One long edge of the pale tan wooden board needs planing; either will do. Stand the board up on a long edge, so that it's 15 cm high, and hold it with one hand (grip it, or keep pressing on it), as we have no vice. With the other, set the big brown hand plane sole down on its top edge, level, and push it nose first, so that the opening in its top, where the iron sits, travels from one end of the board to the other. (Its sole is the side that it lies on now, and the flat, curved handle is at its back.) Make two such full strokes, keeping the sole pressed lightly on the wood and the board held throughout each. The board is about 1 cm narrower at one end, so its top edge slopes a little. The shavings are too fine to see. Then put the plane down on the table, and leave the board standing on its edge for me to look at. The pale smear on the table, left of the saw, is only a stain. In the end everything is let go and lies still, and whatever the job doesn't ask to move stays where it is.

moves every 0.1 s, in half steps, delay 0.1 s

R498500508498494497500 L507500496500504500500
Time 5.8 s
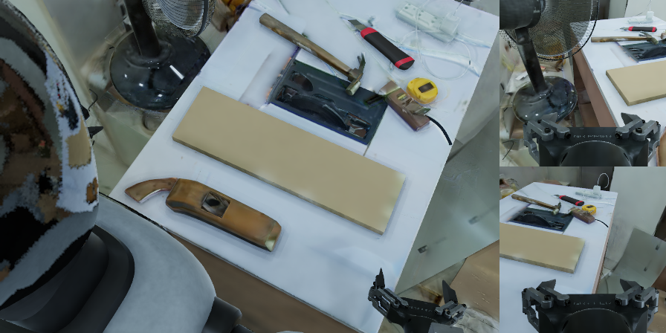C563 R568710305519559579598498479102e495667179 L419710388555559559573500432102e347660258

R494500516496490493500 L513500491500508500500
R487500538492476484500 L530502477500520500500e462466526
R481500554489464476500e621482487 L545502467500530500500e449456539
R476498572486452471500e666474497 L558504457500538500500
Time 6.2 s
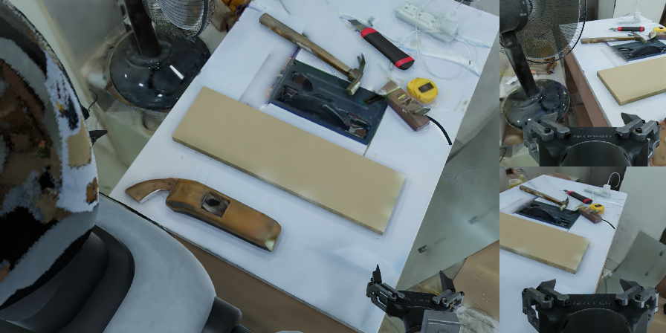C563 R567710310515561578599489490102e505667178 L423710385561559554566500425102e343657261

R475502577481446467500 L564504452499542498500
R473500583481444465500 L565506449500544500500
R473500583481444465500 L564504452500544500500
R472502581480444463500 L566502451500544500484e462486590
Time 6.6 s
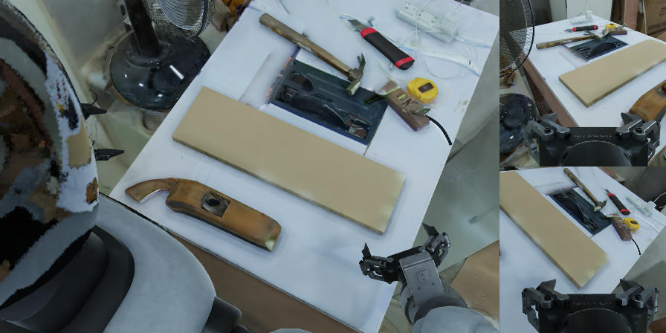C563 R562710326502569572590468529102e541661184 L437710375574558533541499409102e335652273

R477500580480446463500 L565504454500544500484e467488599
R478502579480446463500 L566506451500544500488
R483502579480444463500e606490644 L564506452500544500500
R479504584481440465500e563548652 L564510452500544500500
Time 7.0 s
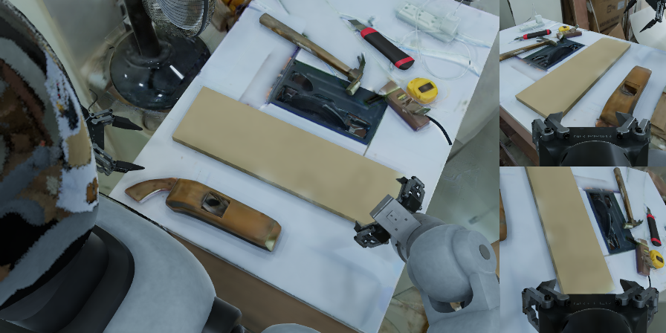C563 R556712341494580560560455566102e574652210 L452711363581558504506499400087e329650297

R472504595481436465500e544572670 L564516455502544499500
R464508601482434466500e531564679 L563522453499544498500
R459508597485436474500 L561526454499544498500
R463516585484440477500 L559532458500540500500
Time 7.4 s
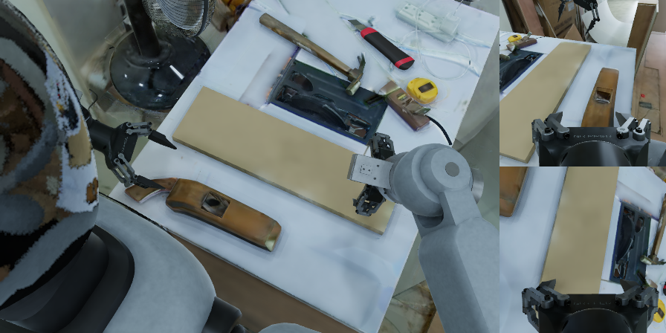C563 R548714358489589544512457589102e581661240 L466714353579557478474500404087e331652322

R465520584484442477500 L559534458500534500500
R462522580484442477500e501480649 L557536462500524500500
R462520580484442477500e496462645 L559534466500514500500
R468520579483440475500 L544528473
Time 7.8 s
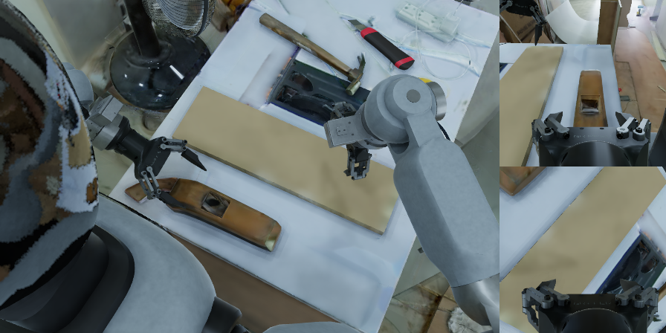C563 R541718372488594531472467590102e580662266 L476721346574557465457500410087e338659335

R467522580482440476500 L533522481
R467526577483442478500 L516514492
R467530577484442477500e452442630 L509506496
R473532564486450478500e455436612 L503502501
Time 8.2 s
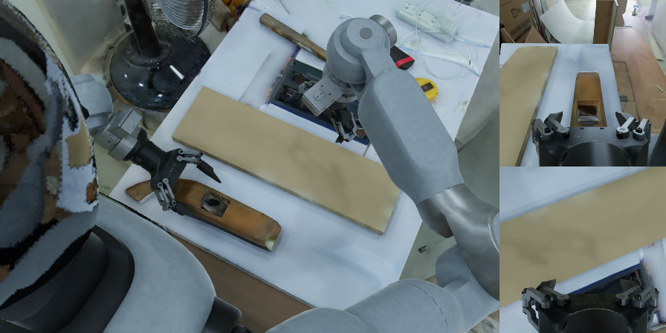C563 R532724389494599514427486567102e572655295 L481724342574557464456500410087e343667335

R482530553487456477500
R489526534490470485500
R490518521494482492500
R502508511498494497500e494468521
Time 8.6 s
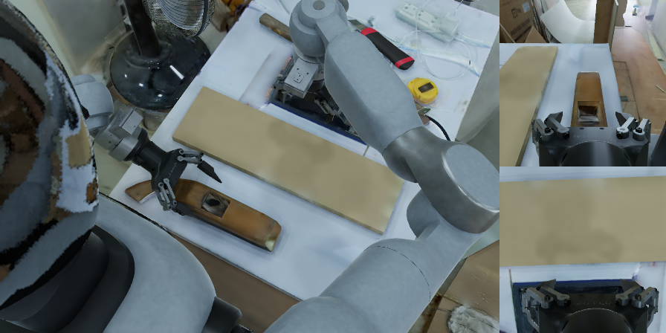C563 R529729396502600507413498549102e564648309 L482724342574557464456500410087e344667335

R501502504e503468512
R509496503
hold
hold
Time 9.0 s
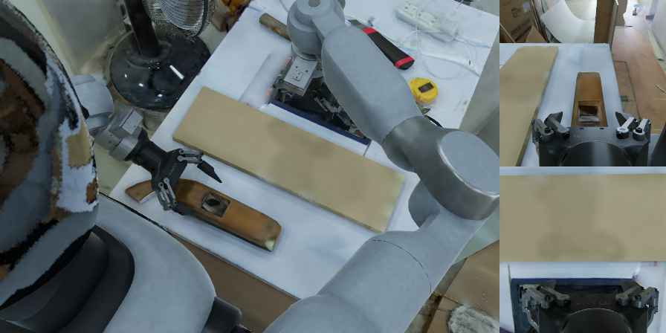C563 R529729397503600506412499547102e564645311 L482724343574557464456500410087e344667335

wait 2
R500504500 L503504498
R500508500 L509506496
R502516499e503474508 L519514492
R501524497e502468511 L527520489
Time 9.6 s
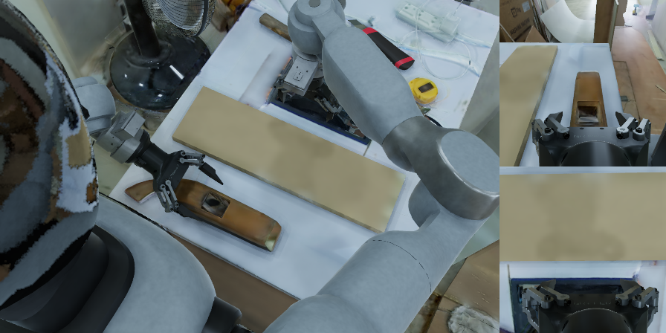C563 R528730397502600507412499548102e564644312 L483726342574557464456500410087e345669335

R508528497 L534526482
R503532498 L540530481
R501534497e494492509 L538528482
R501532497e495486511 L533526485
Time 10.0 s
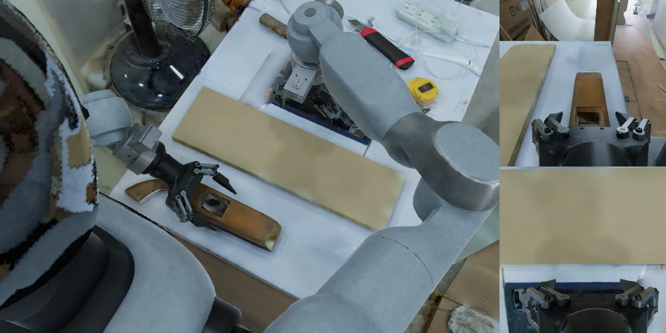C563 R528737397502600506412498548102e564641313 L491732338574557464456500410087e351676334

R506522498 L525518491
R503516501 L517512493
R500512500 L509506499500500500460
R499510498e496488508 L504504499498500501460
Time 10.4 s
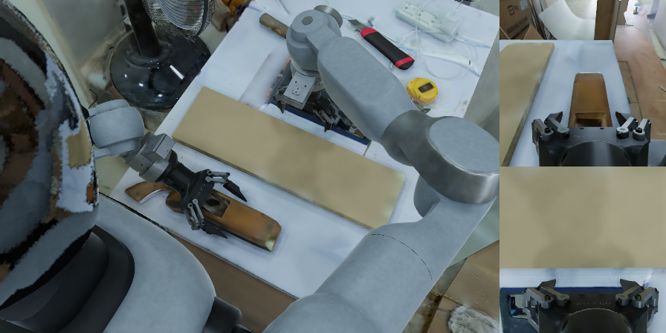C563 R529740397503600507412499548102e563640314 L494734336574557464456500410082e354680333

R499506498e497486507 L501502502500500500460
L501502502500500500460
L499502503500500500460
L498502501500500500460
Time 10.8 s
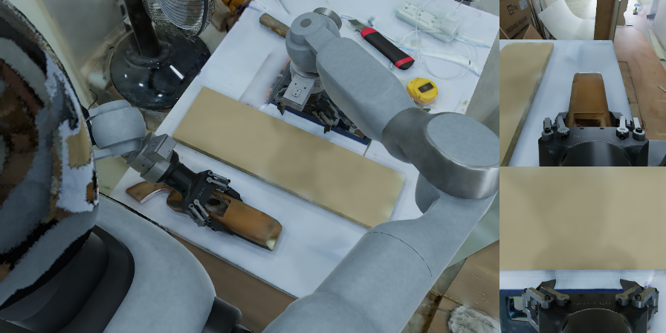C563 R529741396503600506412499548102e563639314 L495734336573557463456500410063e354680334

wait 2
L498492501
L497482502
L493454504
L493426504
R497500492 L486406512501506494490
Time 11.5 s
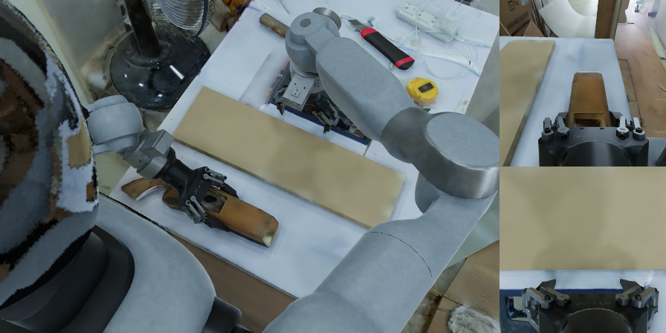C563 R529741397503600506412499547102e563639314 L493731337572559464457498410064e353678335

R493500486e504486499 L476404521501508494490
R491500468497504499500e515486490 L458418542502510496490
R490498456497506499500 L448430549501512497490
R487500437498510501500 L441440559502512499490
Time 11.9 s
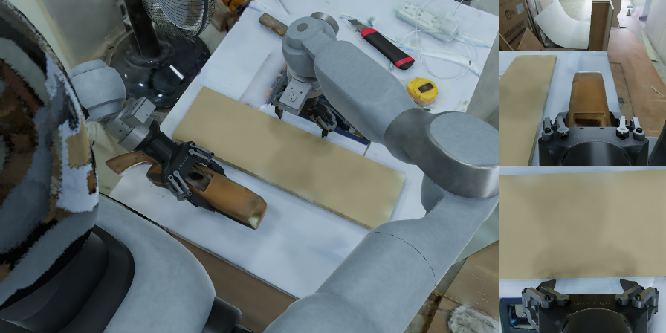C563 R528741393503600506413500550102e565637313 L485716343571558460451498413063e349671339

R481502421497512502500 L438442563503512498490
R477502412495514503500 L447444564503514498490
R473502410496514505500 L456446563501514497490
R471502409494514506500 L477448563501514497490e514468550
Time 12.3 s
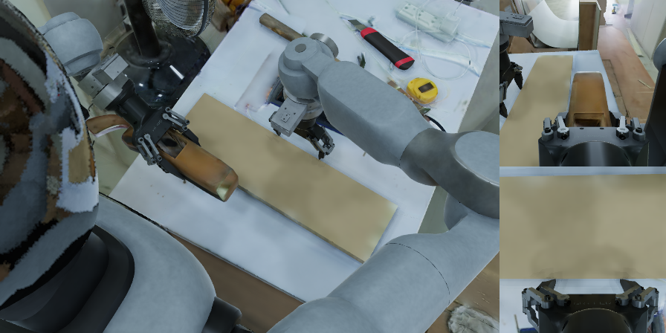C563 R526741379503600504419500559102e571637306 L473707355566558453443499418063e346662345

R469502410493514504500e527492468 L492452563502514499490e526474560
R466502412495516503500e523488473 L507452560502516499490
R467502414495516503500 L514454558501516497490
R464500413496514505500 L520454559501516497490e551476569
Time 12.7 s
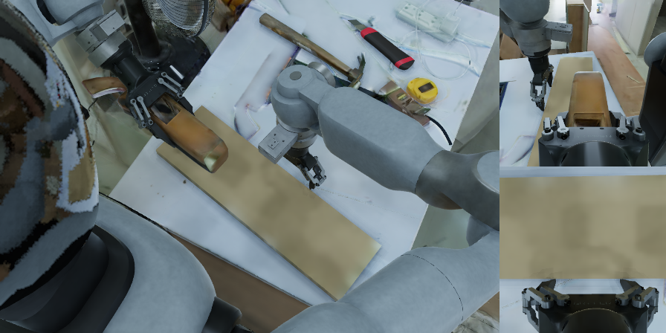C563 R520741363501600501427500569102e577637299 L470699367561559447434499425063e352658356

R461502413496514505500 L517454561501516497490e537426581
R459502414494514506500 L513454563500516500490
R458502420494514506500e511494483 L511458563501514502490
R469500439495510503500e507486493 L513460559500512500490
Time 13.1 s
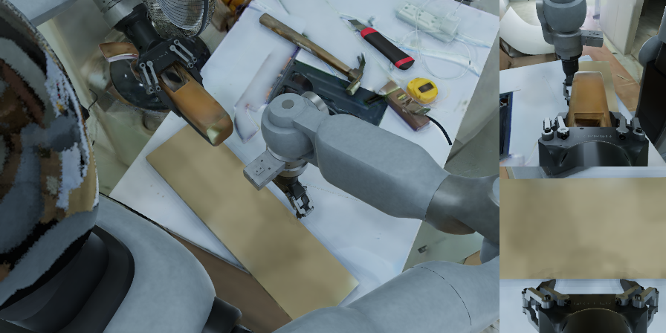C563 R513741346498600499438499578102e580637293 L474690380553558439425499434063e362644372

R478498457498506501500 L511462553500512500490
R496486479 L509472539502510499490
R505474489502500503500 L506478530502506499490
R526462488510502508460e534460443 L503486512
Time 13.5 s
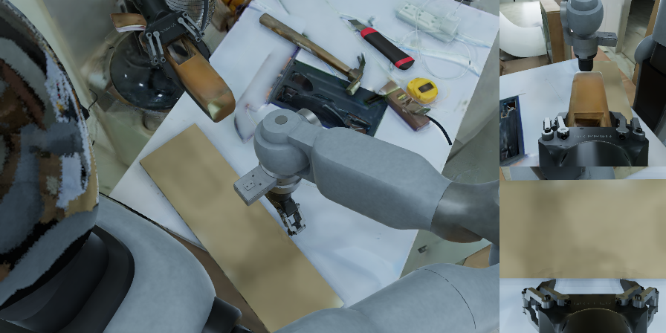C563 R511739340497600499440499580102e582635290 L476686387549559436421500439063e369628381

R542454479519502511460e550456399 L504488502
R558458449530504516463 L505488497e502478503
R560464431539506522482 L507488496e504474502
R563472407541508525493 L506488498
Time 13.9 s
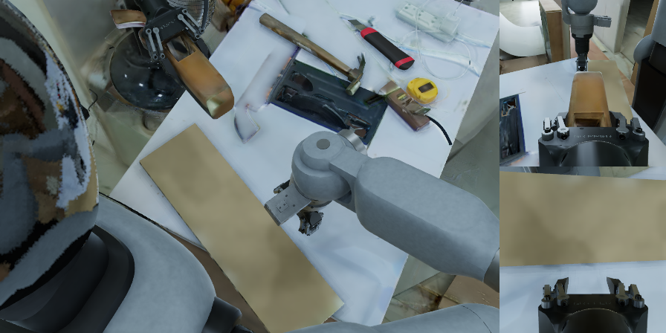C563 R520731336488598517442479579060e589628265 L475685389549559435421499439063e370623382

R559476401542508527500 L504492495
R557484395541510528500 L502496496
R561488397542512527500
R564496395539514527500 Le504474502
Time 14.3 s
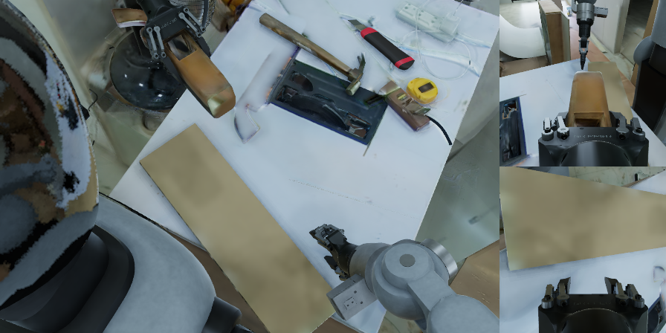C563 R531726320471582549452443567056e583621212 L476684388549558435420500440064e371622382

R569500394539512527500 Le505470504
R570508393539512527500e453444455
R573514389539512527500e496462501
R557526387541510525500
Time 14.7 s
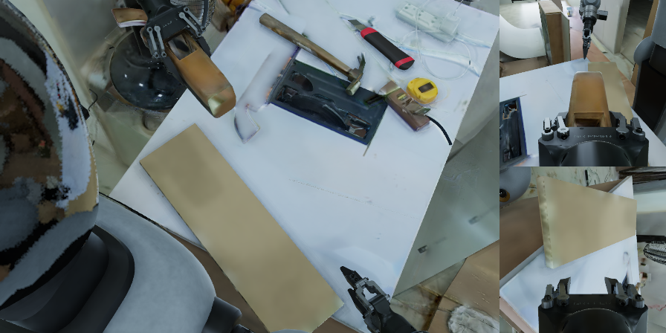C563 R542722303461555574470417546056e568612191 L476684388549558435420500440064e371619383

R545534388541510525500
R507548402538506525500 Le506474501
R477560419537506523500 Le507472503
R443564444529500522500
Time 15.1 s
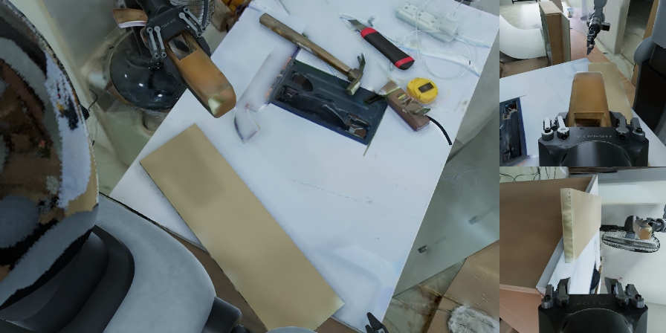C563 R549725286461519590489402516056e579620204 L476684388549558435420500440064e372617383

R423570453521496517500e476642499
R450546476515500512500e444592427
R474532483514506507500e438566411
R489524483509506503500e452544431 Le506480501
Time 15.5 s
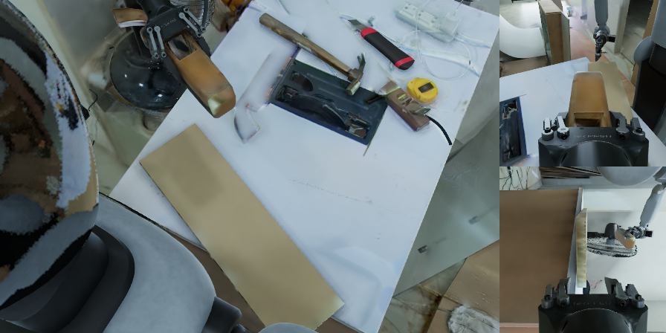C563 R538734281458503591499400503056e583641216 L476684388549558435420500440064e372616383

R499516484504506502500e467524455 Le506482501
R505508489
hold
hold
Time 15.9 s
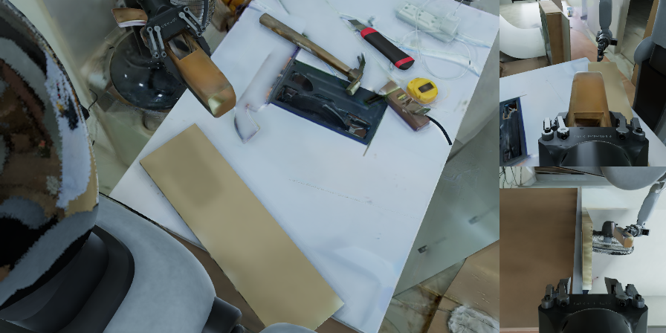C563 R538736279461500592500400500056e577646209 L476684388549558435420500440064e373614383

hold
hold
hold
hold
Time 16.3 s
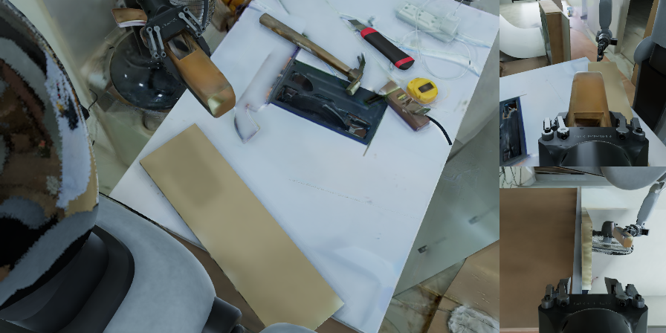C563 R538736279460500592501400500056e577646208 L476684388549558435420500440064e373613383

hold
R495498503
R491498508
R482500519500498500500
R474500529499496498500
